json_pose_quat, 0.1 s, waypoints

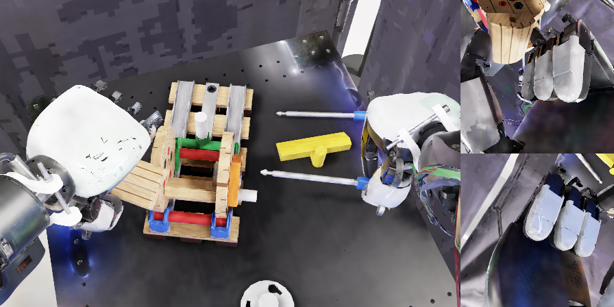R 401 -168 111, 13 50 -86, -91 40 10, 11, tips 33 88 68, 33 51 73, 25 75 6, 39 75 -6, 52 74 -22. L 465 109 166, 6 -34 -94, 75 -61 27, 45, tips 22 -103 71, 21 -32 73, 23 -72 9, 39 -70 -3, 56 -67 -12. Camera 171 74 698, 47 -14 -87, -29 -96 0
{"right": {"position": [0.401, -0.168, 0.111], "rotation": [0.195, -0.518, 0.813, 0.183], "gripper": 0.011, "thumb": [0.033, 0.088, 0.068], "index": [0.033, 0.051, 0.073], "middle": [0.025, 0.075, 0.006], "ring": [0.039, 0.075, -0.006], "little": [0.052, 0.074, -0.022]}, "left": {"position": [0.465, 0.109, 0.166], "rotation": [0.170, 0.895, 0.409, -0.047], "gripper": 0.045, "thumb": [0.022, -0.103, 0.071], "index": [0.021, -0.032, 0.073], "middle": [0.023, -0.072, 0.009], "ring": [0.039, -0.070, -0.003], "little": [0.056, -0.067, -0.012]}}

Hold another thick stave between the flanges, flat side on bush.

{"right": {"position": [0.401, -0.169, 0.111], "rotation": [0.193, -0.520, 0.812, 0.181], "gripper": 0.000, "thumb": [0.033, 0.088, 0.069]}, "left": {"position": [0.474, 0.069, 0.176], "rotation": [0.171, 0.864, 0.470, -0.057], "gripper": 0.000, "thumb": [0.022, -0.104, 0.071], "index": [0.021, -0.031, 0.074]}}
